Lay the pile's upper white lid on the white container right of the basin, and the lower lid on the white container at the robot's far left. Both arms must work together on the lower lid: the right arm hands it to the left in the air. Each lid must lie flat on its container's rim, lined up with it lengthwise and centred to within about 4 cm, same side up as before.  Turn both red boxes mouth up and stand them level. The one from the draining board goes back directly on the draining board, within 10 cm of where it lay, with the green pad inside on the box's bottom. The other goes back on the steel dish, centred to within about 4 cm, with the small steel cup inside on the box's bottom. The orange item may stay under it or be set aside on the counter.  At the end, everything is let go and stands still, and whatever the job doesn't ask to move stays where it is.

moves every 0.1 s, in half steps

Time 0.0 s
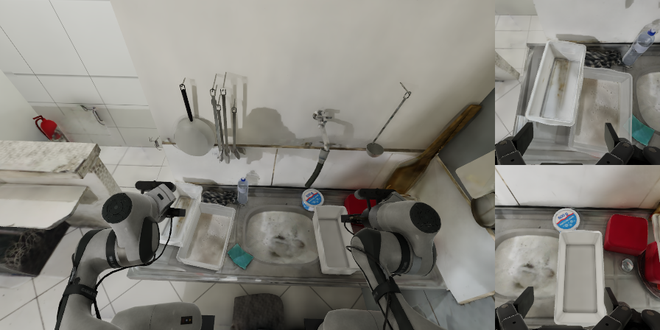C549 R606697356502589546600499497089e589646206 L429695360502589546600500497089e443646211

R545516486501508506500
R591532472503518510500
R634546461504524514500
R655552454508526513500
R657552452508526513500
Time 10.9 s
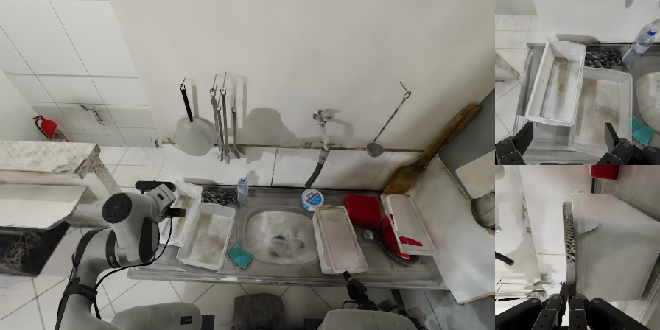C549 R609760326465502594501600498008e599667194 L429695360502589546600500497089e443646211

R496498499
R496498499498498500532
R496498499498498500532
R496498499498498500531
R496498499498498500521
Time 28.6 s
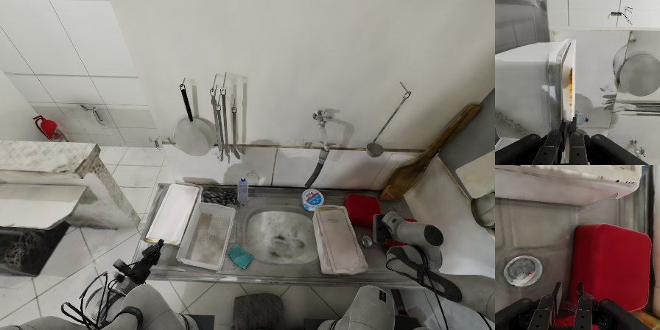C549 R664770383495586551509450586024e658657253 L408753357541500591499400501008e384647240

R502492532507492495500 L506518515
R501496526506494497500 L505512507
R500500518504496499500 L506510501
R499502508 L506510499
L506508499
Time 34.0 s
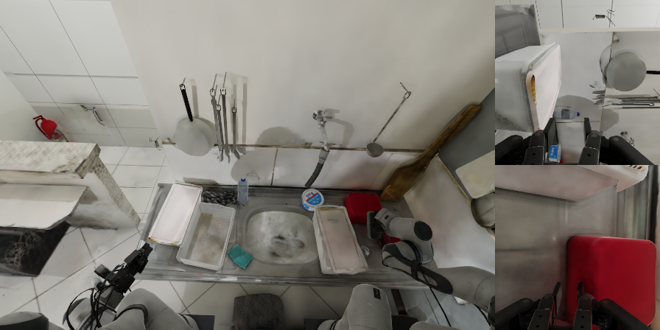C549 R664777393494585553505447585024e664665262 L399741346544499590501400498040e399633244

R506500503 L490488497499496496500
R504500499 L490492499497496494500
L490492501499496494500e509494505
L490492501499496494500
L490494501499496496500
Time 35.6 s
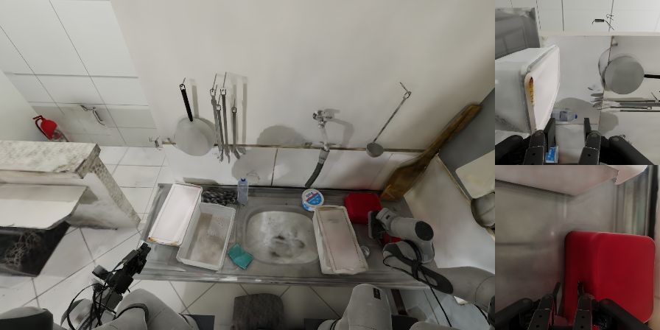C549 R666777394495585553503447585024e665666262 L398740346543499590499400499040e400632246

R515502540502502502500
R505498542
R499496542503502506500
R498494534509502507500
R498490531517504506500
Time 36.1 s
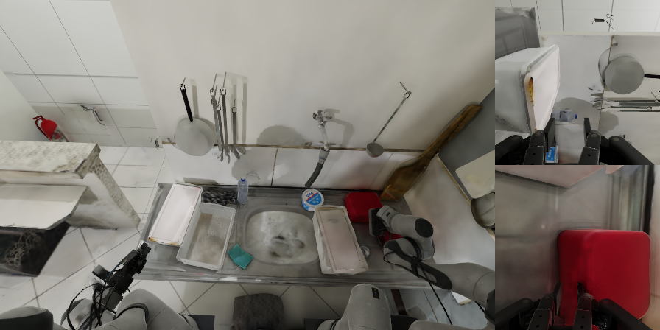C549 R668776398496584555502445584024e665667264 L398740346543499590499400499040e400632246

R496488533523504507514
R496488533525504507514
R496492535527504507525
R495492539529506506516
R495496541529506508526
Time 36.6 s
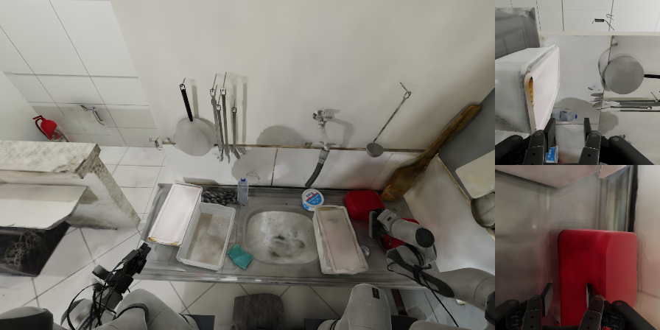C549 R668774399497576565501435576051e666670263 L398740346543499590499400499040e400632246

R496500545529506508517
R496498549532506510519e530628464
R499492553532506510511e527640458
R499486557534508512511
R501480556534508510500
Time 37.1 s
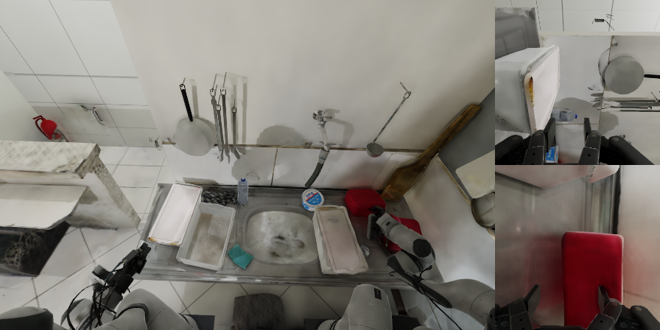C549 R666773403496565576501424565076e670684257 L398740346543499590499400499040e400632246

R505482556534510510500
R509482553534510510500
R511482553531510508500e498634482
R513480551531510508500e493628489
R512486543523510509500
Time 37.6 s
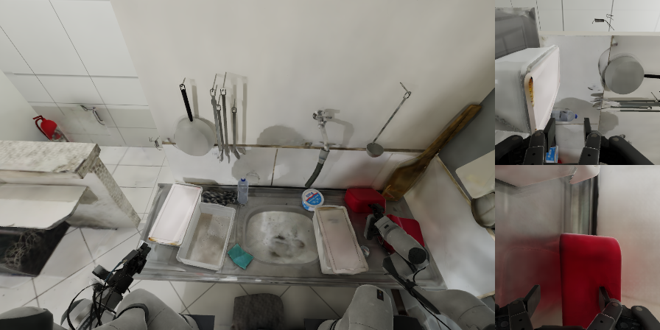C549 R665770408496550586502414550076e670702252 L398740346543499590499400499040e400632246

R514490534517510510500
R518494528511510509500
R517494526507508507500
R519496524505508505500e500522512
R519496524502508504500
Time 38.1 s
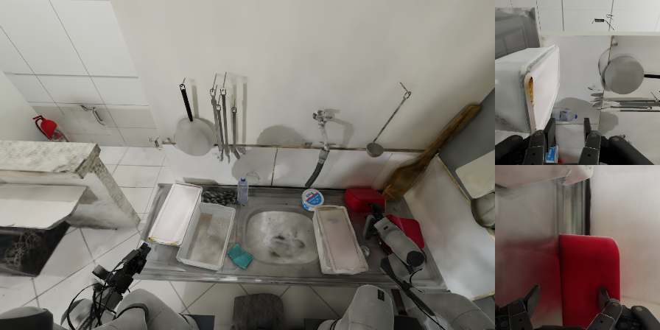C549 R665770409495546589504411546076e669708251 L398740346543499590499400499040e400632246

R519496524502508504500
R519496524502508504500
R517498522501506504500
R515500520501506504500
R515502520501506504500
R518474534504506503495
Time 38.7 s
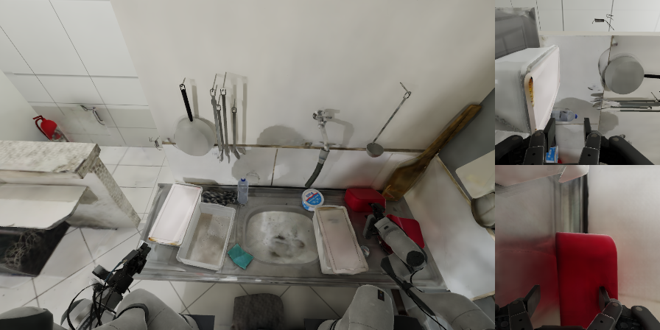C549 R665769410496545589505411545076e669709251 L398740346543499590499400499040e400632246

R520446550508506503495
R519432556515506504491
R515432557521506503500e499534524
R508440547523506505486
R507446539523506505489
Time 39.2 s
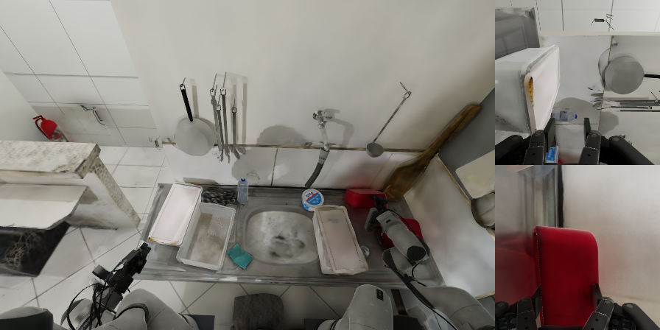C549 R667758417498537593504407537059e670710254 L398740346543499590500400499040e400632246

R506456530521506505480
R507464525517504506488
R507470521515504506477e493538509
R509472521513504504487
R507474521511504505475
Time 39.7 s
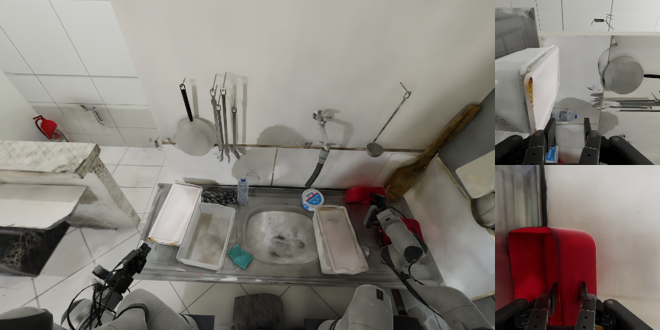C549 R667754421499530595505405530031e669717255 L398740346543499590499400499040e400632245

R505476522509502505485
R503478522509502505475
R505480524508502503482
R505480520504502503483
R506464517502502504490
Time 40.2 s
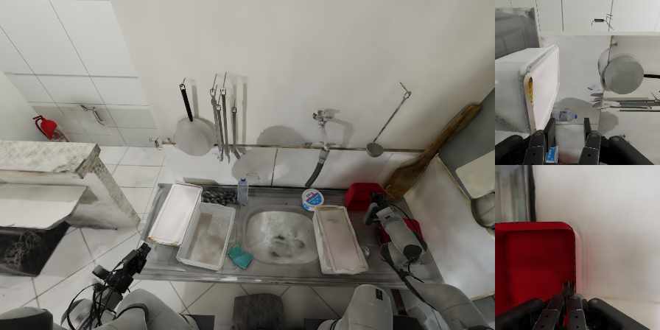C549 R667750424499526597505404526004e669718257 L398740346543499590499400499040e400632245

R505448509
R504434501497502504500
R504442498494502503500
R501458496492502503497
R499476494492500503497
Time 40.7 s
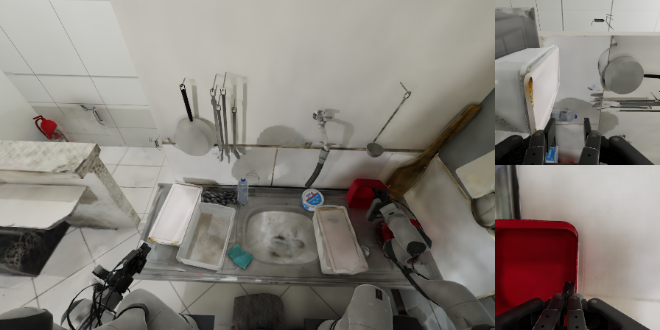C549 R668742425499524597506403525003e670714257 L398740346543499590499400499040e400632245

R498488496492502503497
R496492497494502503497
R496494497495502505497
R498494496
R500494498
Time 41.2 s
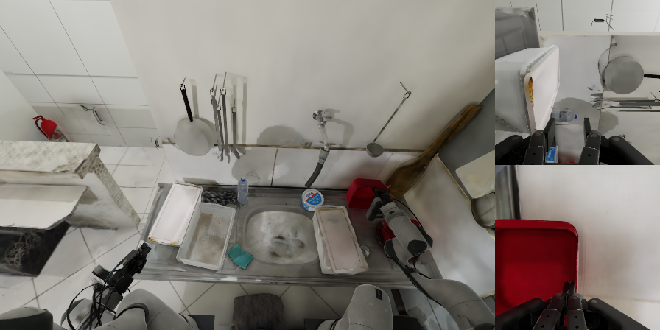C549 R668741424499527596508404527003e670711257 L398740346543499590499400499040e400632245

R502496498
R504498498
hold
hold
hold
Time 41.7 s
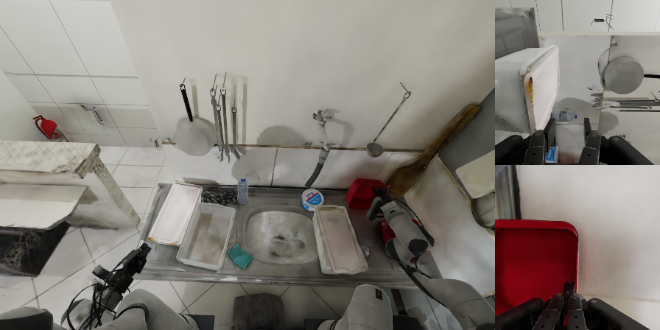C549 R668741424499528596508404528003e670708257 L398740346543499590499400499040e400632245

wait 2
R502460486486516514497
R502422471469534526497
R504414465456546534497
R499426460448550535497e484288482
R501464464442552536497e477288509
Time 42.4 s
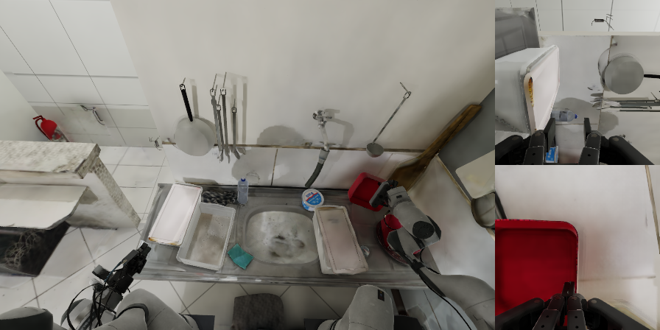C549 R669729422511547588536416540003e670695253 L398740346543499590499400499040e400632245

R513492472440554536497
R522500481442556534497
R527498492444556535497
R529506502448556535497
R534514512450558535497
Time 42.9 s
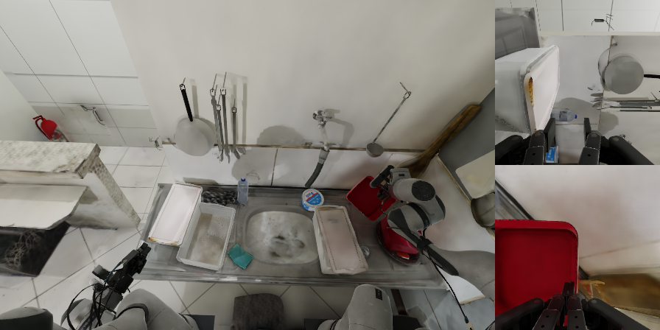C549 R670731416519581556571449549003e666671262 L398740346543499590499400499040e400632245

R535538518452558534497
R535560522452558536497
R534578526452558538497
R536590526450558539497
R536604526454554536497
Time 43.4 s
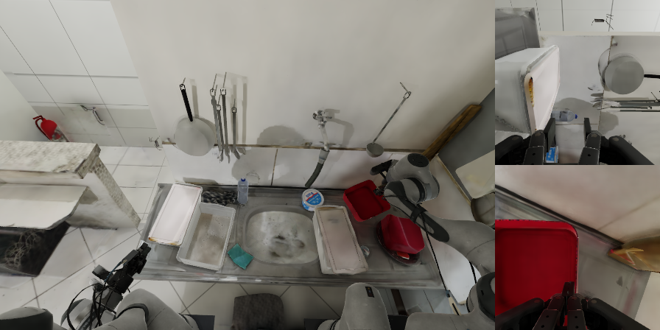C549 R672745415510598519594484530003e664668282 L398740346543499590500400499040e400632245

R533616524458550534497
R527626521468542530497
R522636517473534528497
R516622514483526522497
R514604514488518516497
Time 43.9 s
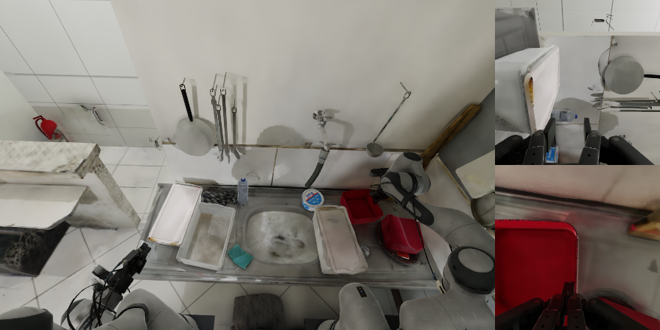C549 R675765415497600498599503510003e663677299 L398740346543499590500400499040e400632245

R510578515493512511497
R510560515497508506497
R510538513499504504497
R512526513
R512520513
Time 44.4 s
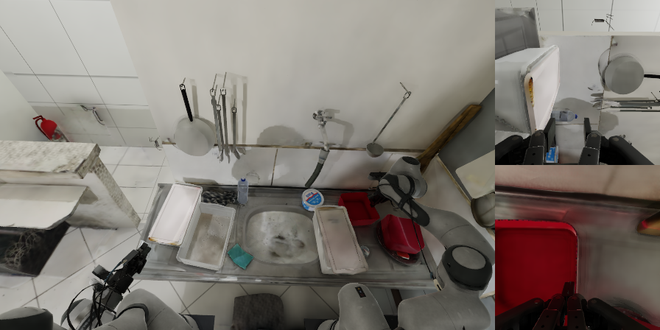C549 R675772416494600497600507507003e663682301 L398740346543499590500400499040e400632245

R510520513
R510520513
R509520511
R509518509
R507518507
R506516503
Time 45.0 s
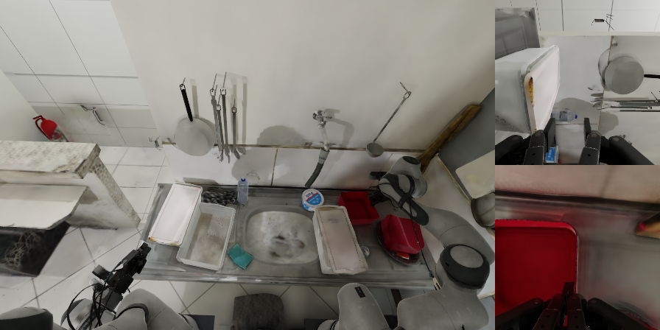C549 R676773417493600497600507505003e663683302 L398740346543499590500400499040e400632245

R504516503
R504514501
R504514499
R504514499500498498540
R504514499500498498540
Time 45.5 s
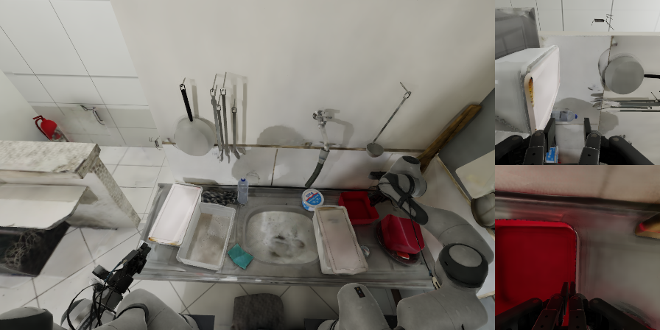C549 R676774417493600496600507505011e662683303 L398740346543499590500400499040e400632245

R504512499500498498540
R504504503502498498534
R507494505504498498525
R507490505504498498515
R504488503502500498506
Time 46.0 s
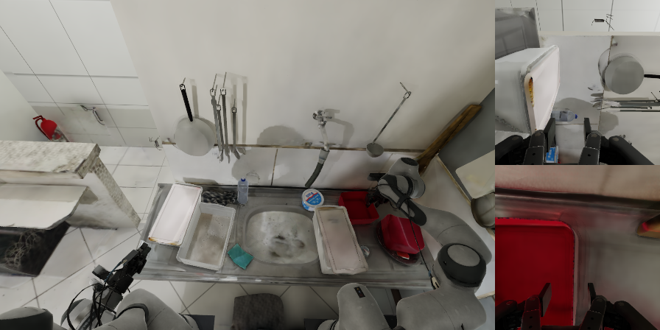C549 R676776417493600496600507505050e662685304 L398740346543499590500400499040e400632245

R500490502
R500492500
R500494498
R499496496
R501496496
R501498496
R501498496
R499444496
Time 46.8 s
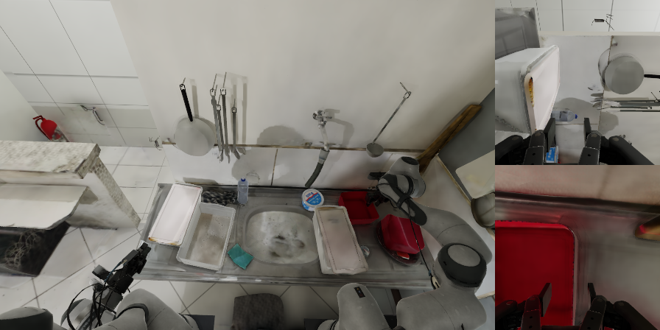C549 R676774418494600497600507506051e662683303 L398740346543499590500400499040e400632245

R499390494
R512374468503476494518
R524380438506452487518
R534424405509426479515
R539464382511412472505
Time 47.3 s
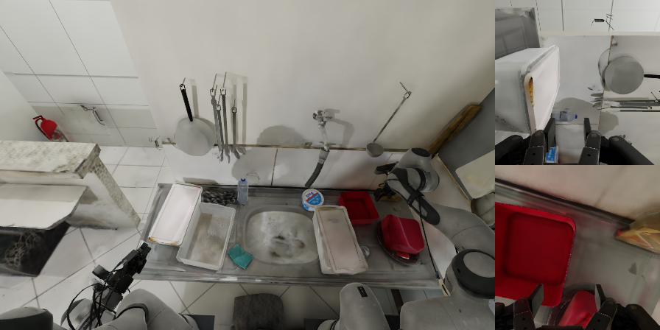C549 R682754413503600501596497529069e663675294 L398740346543499590500400499040e400632245

R541492376514402470500
R535504379516398470500
R531502381518396469500
R528496386520394469500
R527488392520394469500
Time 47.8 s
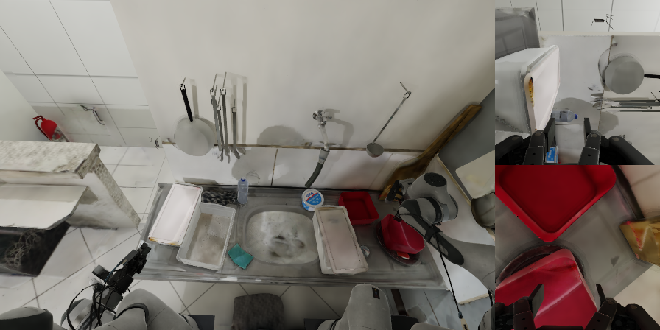C549 R694754392518597517556476579069e666671263 L398740346543499590500400499040e400632245

R523484396523394471500
R515490393529400472500
R508496390535404473500
R479518380550430482500
R455534371563452490500
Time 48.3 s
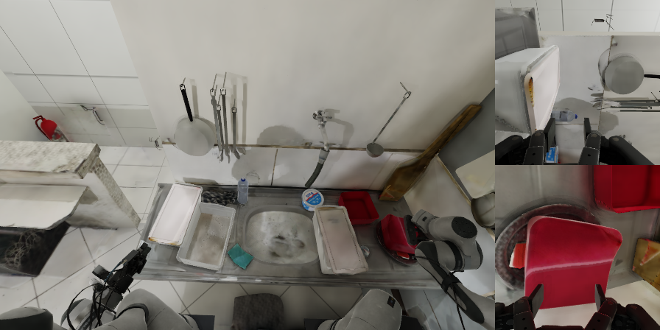C549 R701757367520589540500459591069e658676230 L398740346543499590500400499040e400632245

R447526416554472499500
R449500466543484503500e437592397
R464476517529490502500e475560459
R479470539518494500500
R489476538510496501500
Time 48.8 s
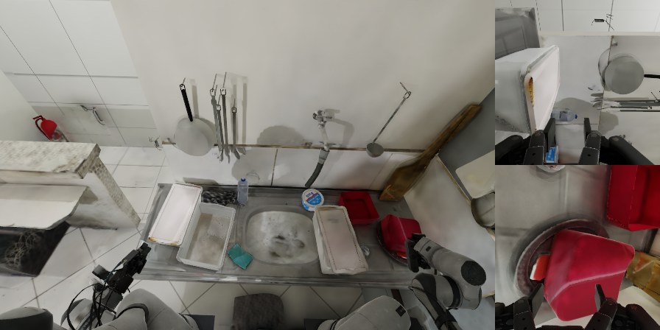C549 R694761357516581557492443582069e647688210 L398740346543499590500400499040e400632245

R494480529508498501500
R500484518508500501500
R505490507506502501500
R506494501
R504498498
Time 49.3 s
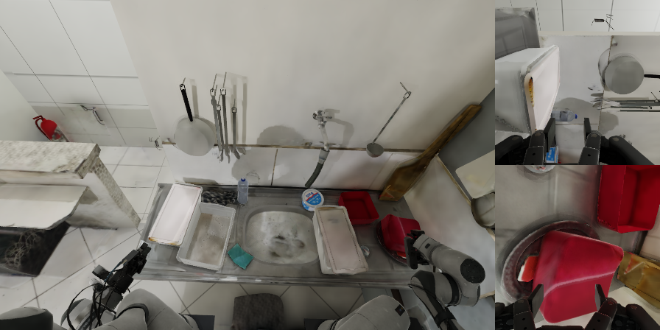C549 R694759360515579560491441580069e648689211 L398740346543499590500400499040e400632245

hold
R499500496
R499502494
R499502494
R499502496
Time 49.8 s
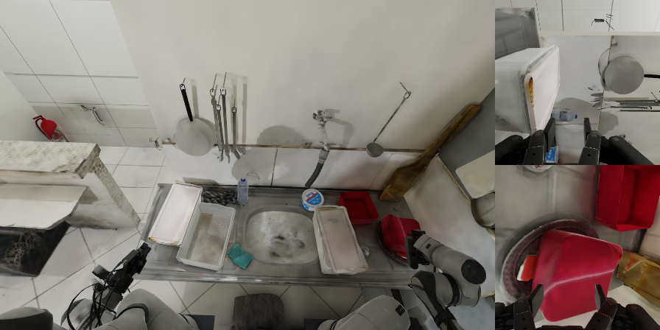C549 R694759360515578560492440580069e648690211 L398740346543499590500400499040e400632245

R498502496
R496502499
R496502499
R496502499
R496502499
R498502498
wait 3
R496530501504500499500
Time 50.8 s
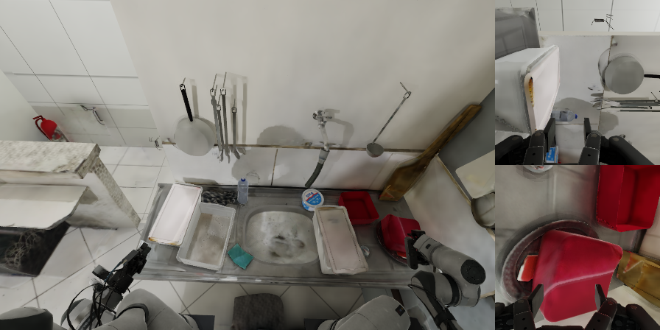C549 R694759360516578560492440580069e648690211 L398740346543499590500400499040e400632245

R493560505508498499500
R489574509510498501500
R496556533510498503500e530524528
R507528558510498503500e544510547
R522508580506498501500
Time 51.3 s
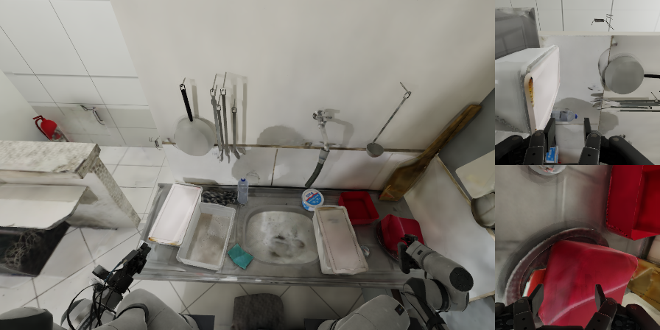C549 R692769361515576563492438578069e649694213 L398740346543499590500400499040e400632245

R532500593
R535498604500500498500
R538494610e572484606
R540494612498502498500e569482612
R542494612
